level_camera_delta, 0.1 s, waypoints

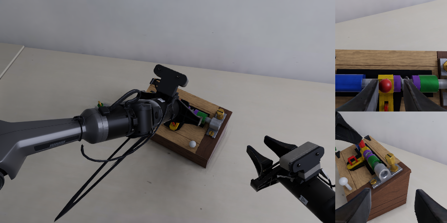R 213 522 289, -47 24 85, 88 0 48, 46. L 32 526 418, 40 64 66, 86 -1 -52, 28. Camera 697, 0 80 60, 100 0 0

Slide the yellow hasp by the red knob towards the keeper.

R500500501500500499499 L490492494500499501501
